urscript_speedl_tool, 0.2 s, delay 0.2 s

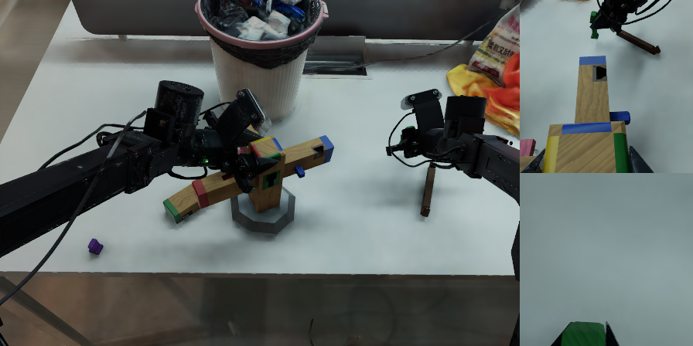R 334 653 569, -14 68 72, 97 -4 24, 18. L 18 526 424, 80 48 36, 42 0 -91, 48. Camera 716, 2 81 58, 100 -2 0

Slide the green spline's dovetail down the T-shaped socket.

speedl(in_tool([-0.048, -0.096, -0.094, 0.00, 0.29, -0.37]), a=5) # right
rq_move(242) # right
speedl(in_tool([0.000, 0.000, 0.000, -0.21, -0.03, 0.13]), a=5) # left
rq_move(158) # left
